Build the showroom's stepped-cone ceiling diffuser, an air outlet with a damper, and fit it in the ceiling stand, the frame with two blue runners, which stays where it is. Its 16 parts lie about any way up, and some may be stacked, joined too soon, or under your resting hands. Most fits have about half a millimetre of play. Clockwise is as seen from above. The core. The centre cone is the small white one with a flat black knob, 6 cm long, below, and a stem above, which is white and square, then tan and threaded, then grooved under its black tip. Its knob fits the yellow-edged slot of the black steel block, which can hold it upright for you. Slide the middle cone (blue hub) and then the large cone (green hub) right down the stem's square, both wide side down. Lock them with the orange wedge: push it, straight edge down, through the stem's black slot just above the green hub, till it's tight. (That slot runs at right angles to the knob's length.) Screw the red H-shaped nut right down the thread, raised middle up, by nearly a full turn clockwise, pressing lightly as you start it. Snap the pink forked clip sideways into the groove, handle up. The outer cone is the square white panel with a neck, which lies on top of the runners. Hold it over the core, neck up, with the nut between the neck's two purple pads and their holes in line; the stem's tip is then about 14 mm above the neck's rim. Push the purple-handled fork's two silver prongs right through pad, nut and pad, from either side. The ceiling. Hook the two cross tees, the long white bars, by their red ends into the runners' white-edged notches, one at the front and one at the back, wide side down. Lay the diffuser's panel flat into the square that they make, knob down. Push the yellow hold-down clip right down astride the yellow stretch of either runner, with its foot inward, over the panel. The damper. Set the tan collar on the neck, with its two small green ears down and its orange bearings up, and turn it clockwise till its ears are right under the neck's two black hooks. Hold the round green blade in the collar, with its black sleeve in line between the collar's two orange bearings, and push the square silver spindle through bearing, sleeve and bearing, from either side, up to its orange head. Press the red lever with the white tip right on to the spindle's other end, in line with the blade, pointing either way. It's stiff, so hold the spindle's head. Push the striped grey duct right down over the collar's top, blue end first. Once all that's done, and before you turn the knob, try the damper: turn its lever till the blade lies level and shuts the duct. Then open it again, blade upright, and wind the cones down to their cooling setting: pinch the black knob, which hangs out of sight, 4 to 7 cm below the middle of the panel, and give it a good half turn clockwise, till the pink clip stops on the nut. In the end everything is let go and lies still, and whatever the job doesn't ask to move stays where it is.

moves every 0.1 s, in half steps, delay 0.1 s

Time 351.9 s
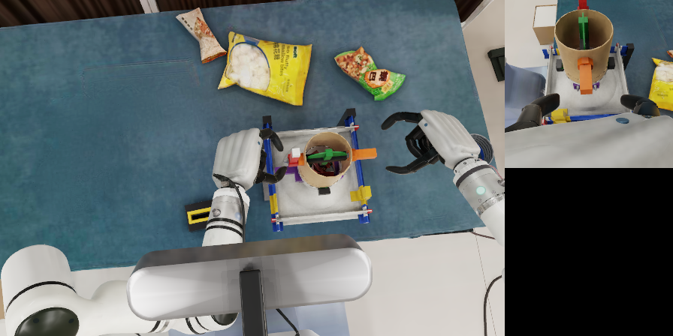C577 R568691303427568499499500600087e600610213 L515688297581558512487497599029e447617240

R551526511498520500514 L482504500500500484496
R557534514500522496506 L488504501500500480500
R557538514500528500500 L488508501500500478500
R531522507500518502500 L488512501499500488500
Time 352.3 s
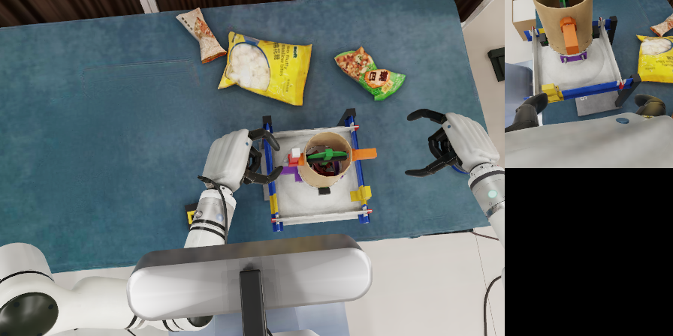C577 R580698306430571510514499599098e602612215 L514687297589544511488498599029e441620242

R531522507500518502500 L490514503501500490500
R547532513500520496500 L493508505502498482500
R555540513498526500500 L490514503500498480500
R529522509500516502500 L490514501499500490500
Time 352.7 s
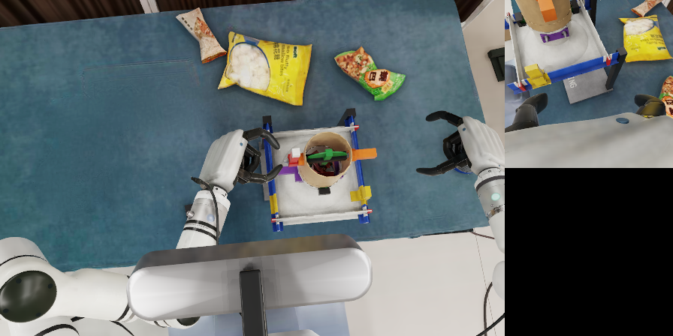C577 R589704308434573520528499596098e605615218 L513687298594532512488498599029e437626246

R531522509500516500500 L492512503499500488500
R545532512500520496500 L493508505500500480500
R555540513500526498500 L489514505500500480500
R533524509502516500500 L492514503499498490500
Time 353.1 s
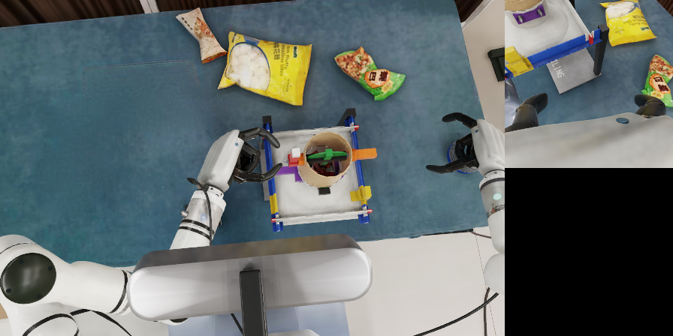C577 R598710310439574529541498591098e608619223 L513687298598519511490498599029e433633249

R531524509500514500500 L490512499499498488500
R547534513499518494500 L490508497500500480500
R557542514499522494500 L486514495500500480500
R531526509500512498500 L490512497499500490500
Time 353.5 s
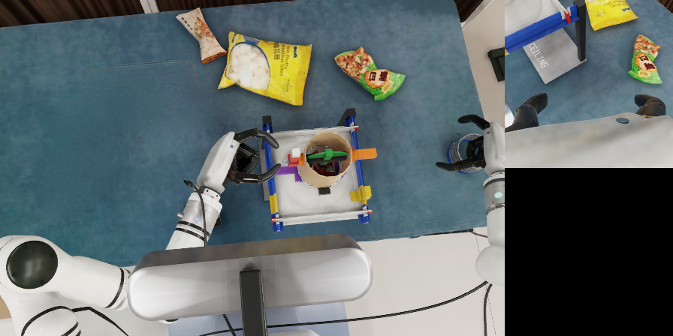C577 R607716313445576536551496586098e611625228 L513687298599506510490498599029e430640251

R529528507498510498500 L492512499499500488500
R543538510497512494500 L492508499500500480500
R553548509495516493500 L490514499500498478500
R529530507496508498500 L492512499499498488500
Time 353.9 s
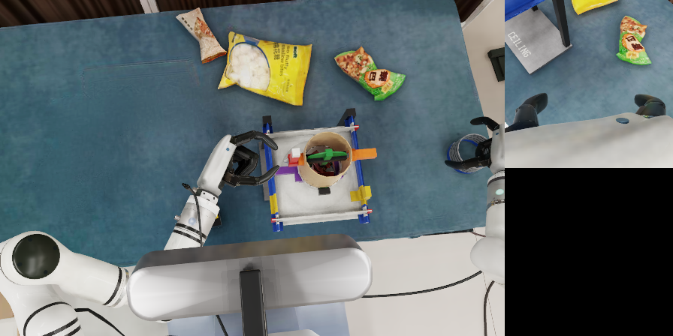C577 R616723314452578539559496581098e613630233 L512687297599493509491498600029e427648252

R527532507496506496500 L492512499499500488500
R539544508493506491500 L492508501500500482500
R548554507491508493500 L492514501500500478500
R526532505494504497500 L496512502499500488500e488540497
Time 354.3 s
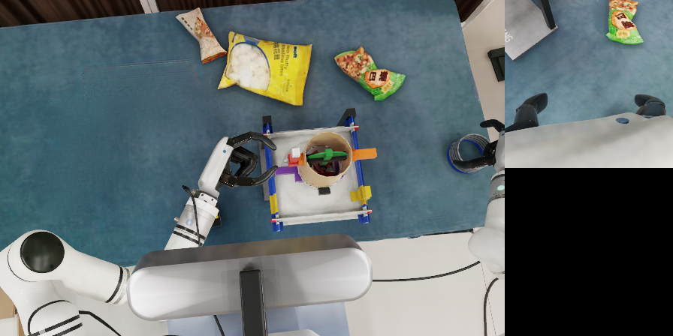C577 R624731316457582538562496578098e614636237 L512687297597479508491498600029e425657252

R522534502492502495500 L494512501499500488500
R536548506491502491500 L494506501500500480500
R544558506489504491500 L494514499500500478500
R522536502492502495500 L496512500499500488500
